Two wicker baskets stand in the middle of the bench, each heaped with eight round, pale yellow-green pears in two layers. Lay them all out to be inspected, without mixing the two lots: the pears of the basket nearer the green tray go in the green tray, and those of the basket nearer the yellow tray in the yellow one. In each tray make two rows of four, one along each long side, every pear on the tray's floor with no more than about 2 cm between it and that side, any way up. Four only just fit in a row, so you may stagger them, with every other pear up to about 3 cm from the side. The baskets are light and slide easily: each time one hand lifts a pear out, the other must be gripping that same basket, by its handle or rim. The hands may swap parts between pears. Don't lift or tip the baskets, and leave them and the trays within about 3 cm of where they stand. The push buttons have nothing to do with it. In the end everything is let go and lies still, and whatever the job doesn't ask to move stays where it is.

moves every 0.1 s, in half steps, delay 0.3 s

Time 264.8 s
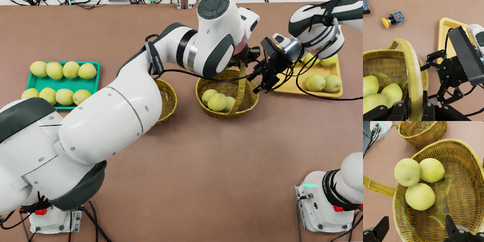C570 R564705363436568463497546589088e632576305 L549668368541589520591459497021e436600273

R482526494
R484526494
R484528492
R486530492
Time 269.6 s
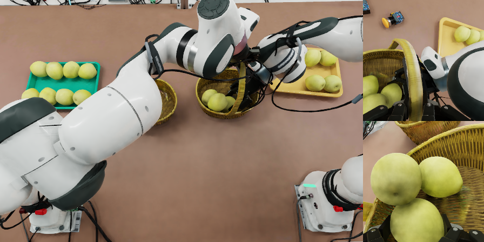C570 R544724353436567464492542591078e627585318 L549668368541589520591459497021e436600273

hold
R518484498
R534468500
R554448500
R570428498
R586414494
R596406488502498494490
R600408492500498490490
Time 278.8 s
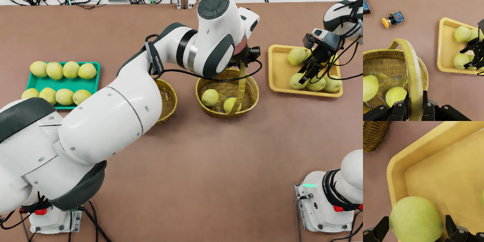C570 R629724383462583459533554577088e647589320 L549668368541589520591459497021e436600273

R460444480506504506500
R434444466506504508500
R434454464504506510500
R426454456506506510500
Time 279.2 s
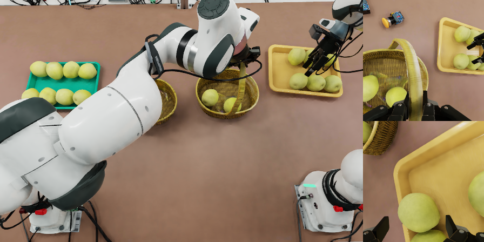C570 R631715387462583460533553578088e647587318 L549668368541589520591459497021e436600273

R420454454508508512500
R412452452508510512500
R408454450510510512500
R406458448512510510500
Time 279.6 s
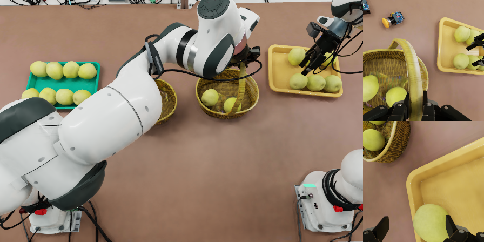C570 R623709384459582460530554579088e645583314 L549668368541589520591459497021e436600273

R406464448512510510500
R432474458510510506500
R432482458510510506500
R426486460510510508500
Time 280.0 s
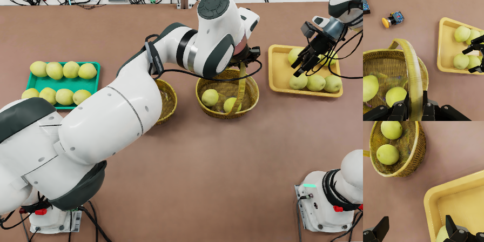C570 R610703379453580462528554579088e641578308 L549668368541589520591459497021e436600273

R414488456512510510500
R434490464510508508500
R434496462510510506500
R430500460510510508500
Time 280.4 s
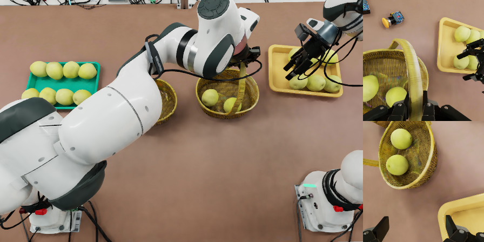C570 R599700374448578465527554580088e638574302 L549668368541589520591459497021e436600273

R418504458512512510500
R438504464510510506500
R438508462510510504500
R436512462510510506500
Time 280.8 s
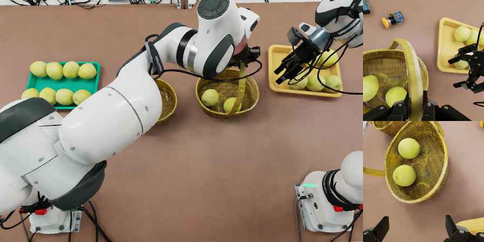C570 R589700370444576467526553581088e635573299 L549668368541589520591459497021e436600273

R424516458512512508500
R446514464510510504500
R452518466510510502500
R458516470508510504500
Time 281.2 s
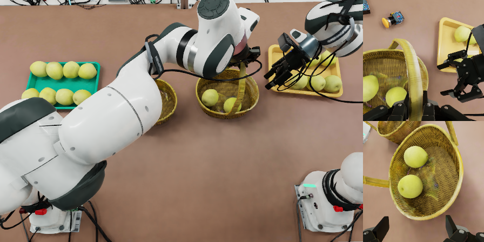C570 R579701366440574470524553581088e632572297 L549668368541589520591459497021e436600273

R458516474508510504500
R462516474508510502500
R470516480508510502500
R476514482506510500500
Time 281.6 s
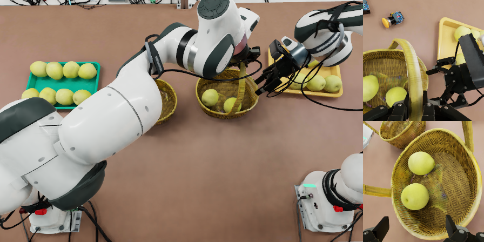C570 R569705361436572472523552582088e630572296 L549668368541589520591459497021e436600273

R482514486506508500500
R484514488506508500500
R486514490506508500500
R486516488504508500500
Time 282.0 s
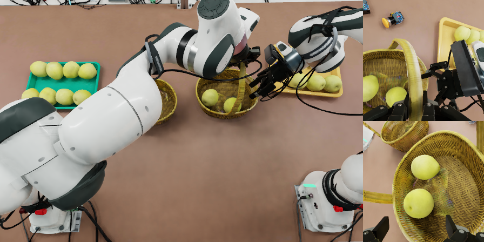C570 R564706358435571474523551583088e629572296 L549668368541589520591459497021e436600273

R486516488504508500500
R488516490504508500500
R492516494502508500500
R496514496502508500500
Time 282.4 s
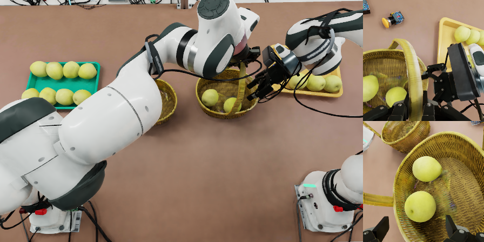C570 R561707357434571475522550584088e628572296 L549668368541589520591459497021e436600273

R498514498502508498500
R498512498502508498500
R498512498502508498500
R500510496502506498500
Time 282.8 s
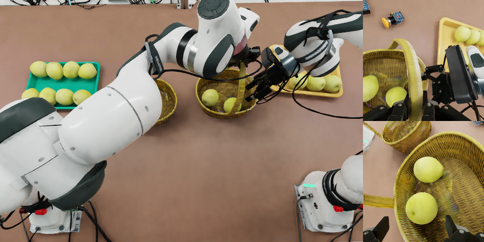C570 R560707356433571475522550584088e628572296 L549668368541589520591459497021e436600273

R500506496
hold
hold
hold
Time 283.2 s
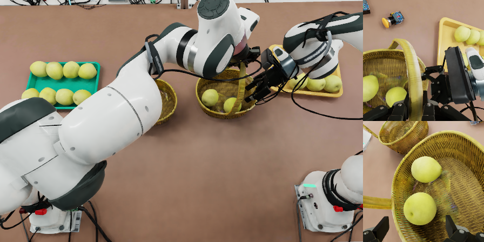C570 R560709356433571478525549583088e627572296 L549668368541589520591459497021e436600273

hold
hold
hold
hold
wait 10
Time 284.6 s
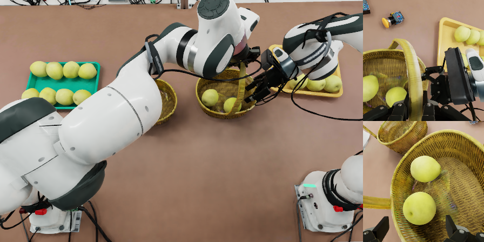C570 R560709356433571479526549583088e627572296 L549668368541589520591459497021e436600273

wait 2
R490514494498494502500
R478528490498488502500
R462546486498484502500
R452564484496482502500
R446574488496486502500
R446578494496490502500
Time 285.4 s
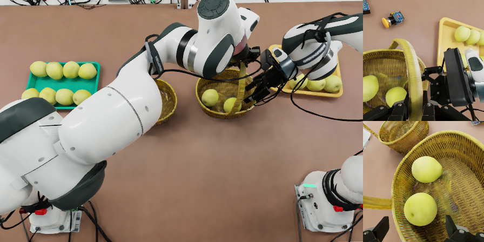C570 R558709355434571478524548584088e627572296 L549668368541589520591459497021e436600273

R452570498498494502500
R458562502
R468544508
R478530512
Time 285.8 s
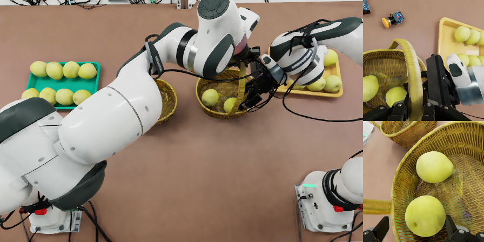C570 R552716351435572473519549585088e626575302 L549668368541589520591459497021e436600273

R486528508
R490526504
R490526504
R490526504
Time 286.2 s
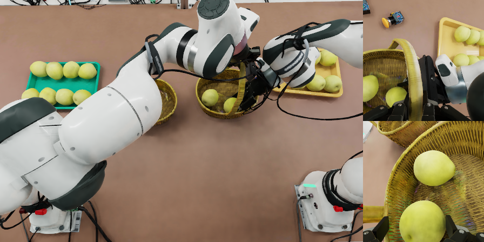C570 R549720351435571473518549585089e625577307 L549668368541589520591459497021e436600273

R492524502498498502460
R492522500498498502460
R494520498498498502460
R496512502498500502460
R498508502498500500460
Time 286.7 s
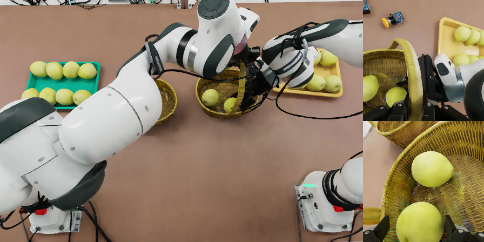C570 R548721351435571473518549585079e625578308 L549668368541589520591459497021e436600273

R500508502498500500460
R500508502498500500460
R500508502
R500508500
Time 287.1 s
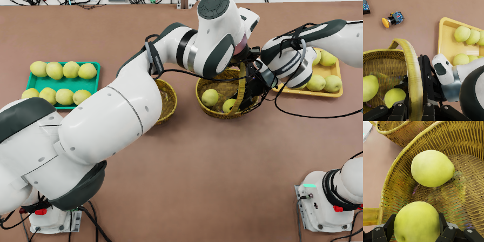C570 R548722351435570472517549585070e625579310 L549668368541589520591459497021e436600273

R500508500
R500508500
R516492502
R532476502
R554454502
R576434504
R590416510
R596404510
R602392518502498492490
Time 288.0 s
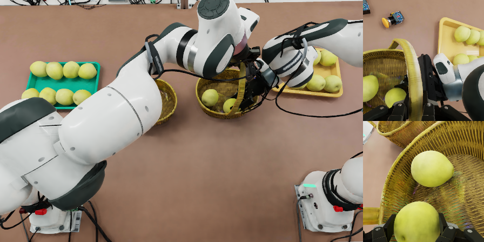C570 R549721352434569472517551585070e626579309 L549668368541589520591459497021e436600273

R606386524500498490490
R616384534498500484490
R624384544496504480490
R618400546496506476490
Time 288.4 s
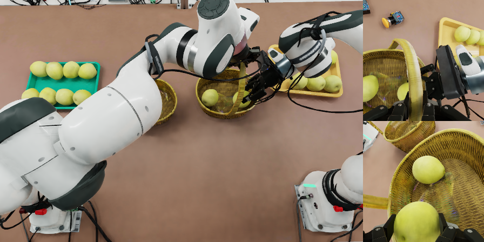C570 R557712356432568473516550585070e629575303 L549668368541589520591459497021e436600273

R610418544494506476490
R602434538494506474490
R576452522492506478490
R576464524492506476490
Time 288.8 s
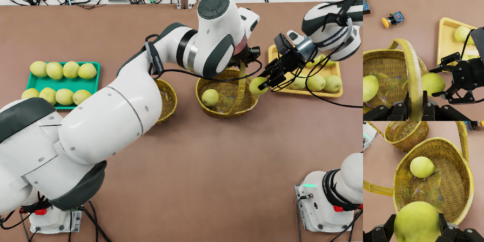C570 R572699364436572474518548586070e631571294 L549668368541589520591459497021e436600273

R584470526492508472490
R596472534494508470490
R582474526494508476490
R584484530492510474490
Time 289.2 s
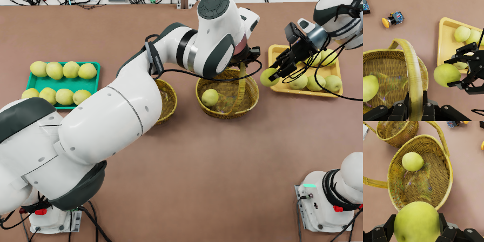C570 R584694372442578475525546585070e632570292 L549668368541589520591459497021e436600273

R588496532492510472490
R586502534492510472490
R580510536492510474490
R576516536494510474490
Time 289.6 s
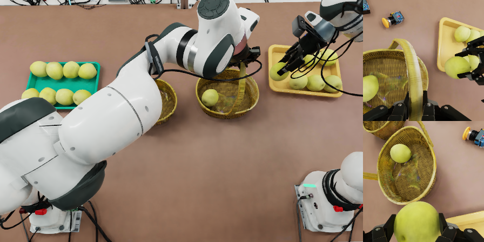C570 R592693377449583477531543585070e633570293 L549668368541589520591459497021e436600273

R566538530494512474490
R556558522496512474490
R544570512496510476490
R534568506496508480490
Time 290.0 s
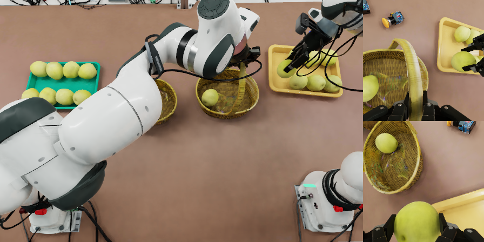C570 R601695382457587477537540584070e634571296 L549668368541589520591459497021e436600273

R526558500496508482490
R526544498496508482490
R528528496496508484490
R528518496498508484490
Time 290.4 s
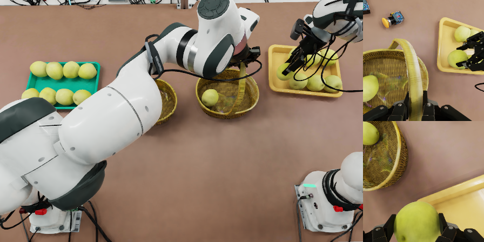C570 R605706385463590478542537583070e636574302 L549668368541589520591459497021e436600273

R530510496498506484490
R530508494498506484490
R528508492498506486490
R528510492498506486490
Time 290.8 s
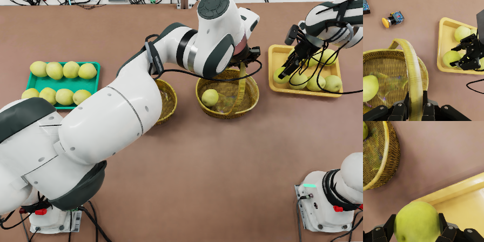C570 R605714386466591478545536582070e636577307 L549668368541589520591459497021e436600273

R530510492498506486490
R530508492498506486490
R528502492498506488490
R528498492498506488490
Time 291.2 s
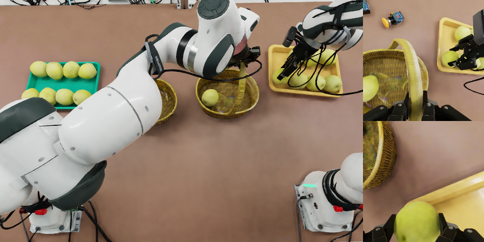C570 R605717386467592478545535582070e636578309 L549668368541589520591459497021e436600273

R526494492498506488490
R526494492496506488490
R526494492496506488490
R526494492498506488490
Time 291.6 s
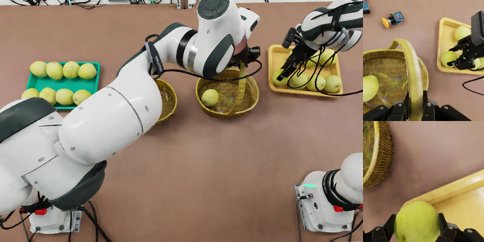C570 R605718386468592479546535582070e636579309 L549668368541589520591459497021e436600273

R522492492498504490490
R516490492498502494490
R510488494
R506488494
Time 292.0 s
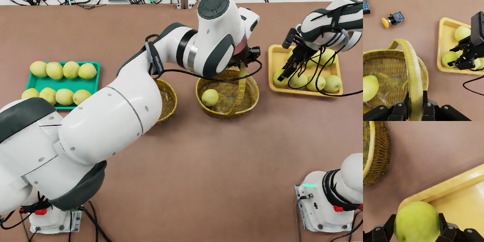C570 R607719386470593478548534581070e636579310 L549668368541589520591459497021e436600273

R502488494
R500488492
R500492492
R500496494
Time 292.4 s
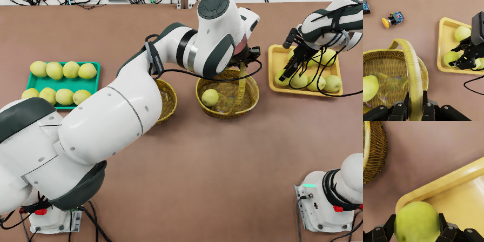C570 R608719386472594478550533580070e636578309 L549668368541589520591459497021e436600273

hold
hold
hold
hold
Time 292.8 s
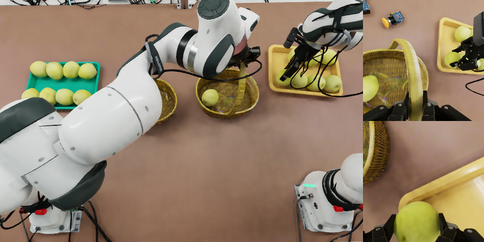C570 R609717385472594478549533580069e636578308 L549668368541589520591459497021e436600273

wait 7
R502516504504498498490
R504532506508494496490
R504544506510494496490
R502552504508496496490
R502542504506496498490
R504530504
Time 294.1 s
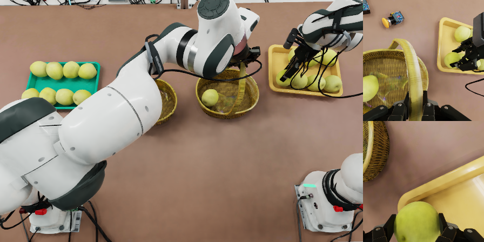C570 R609718384473594479549532581069e636578308 L549668368541589520591459497021e436600273

R504518506
R504512508
R504510508
R504510508
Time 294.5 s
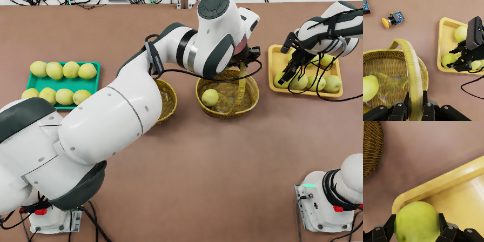C570 R609723384474595480549530582069e636579310 L549668368541589520591459497021e436600273

R502510506502496500519
R502508502502498500519
R500506502500498500519
R500502500500498500513
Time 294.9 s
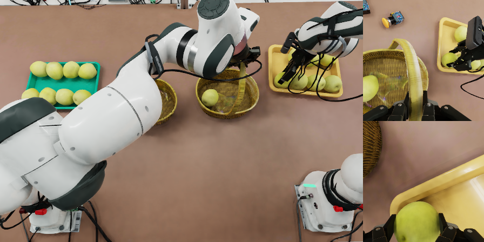C570 R609723385475595481549529582069e636579310 L549668368541589520591459497021e436600273

hold
hold
hold
hold
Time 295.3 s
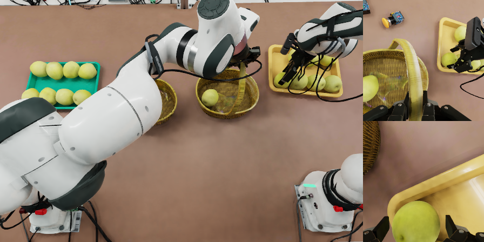C570 R609724385475595481548529583088e636579311 L549668368541589520591459497021e436600273

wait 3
R504480504500496506500
R508464508502490512500
R510446508504486518500
R510430506504484524500
R498424496504484526500
R484422488504484526500
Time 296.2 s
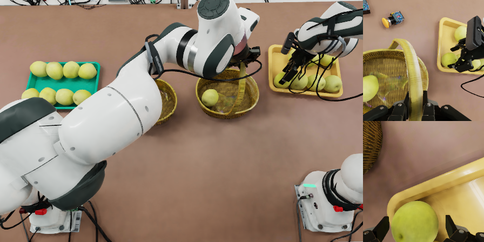C570 R610723386475595481544529585088e636579310 L549668368541589520591459497021e436600273

R466420476506480530500
R452418466508476534500
R438420456510474538500
R432426446512472540500
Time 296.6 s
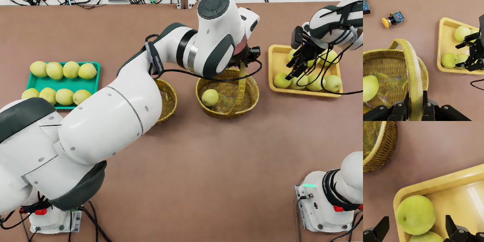C570 R612715387467592480532531590088e638577307 L549668368541589520591459497021e436600273

R422442438514474540500
R416454434516476538500
R432468442512482530500
R430480444512484526500
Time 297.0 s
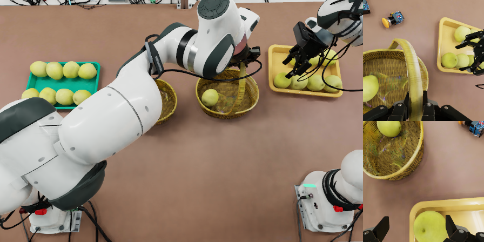C570 R605707384456587479515531594088e638575303 L549668368541589520591459497021e436600273

R424486446512486526500
R416490444512486528500
R412498448514486526500
R410504454516488526500
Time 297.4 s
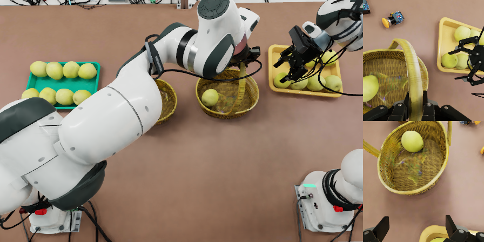C570 R594703377446581478498525597088e636573299 L549668368541589520591459497021e436600273

R408508462518488526500
R406514470518488526500
R404520478518488526500
R402526486516488528500
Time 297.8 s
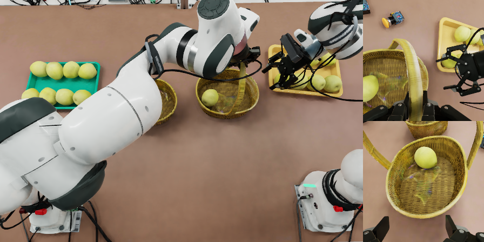C570 R580704369436573476484518597088e634572298 L549668368541589520591459497021e436600273

R400534494516490528500
R400538500516490530500
R398536506516492530500
R402532514516492530500
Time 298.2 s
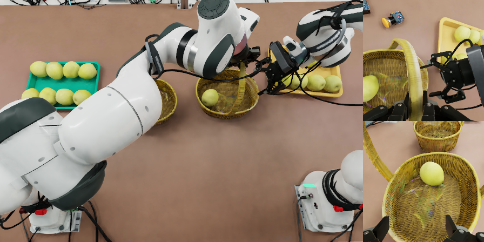C570 R567706365430567476473506596088e633574301 L549668368541589520591459497021e436600273

R410526520514494526500
R422522524512496524500
R432516524510500520500
R444510522508502518500
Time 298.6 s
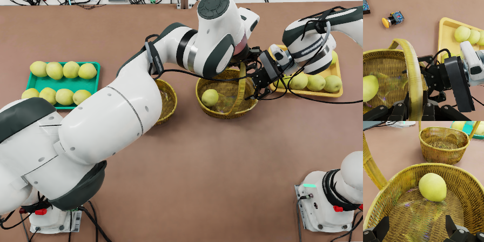C570 R554712363424561476465494594088e633578309 L549668368541589520591459497021e436600273

R452506520506504514500e520532538
R460504518504504512500e522528532
R462500516504504512500
R468500516504504512500
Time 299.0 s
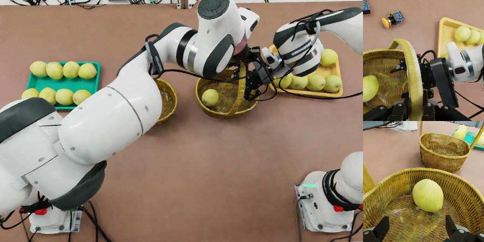C570 R546715364421556475462487592088e634584316 L549668368541589520591459497021e436600273

R470500516504504512500
R470500516504504512500
R472498516502506510500e532528526
R478496516502506508500e530522520
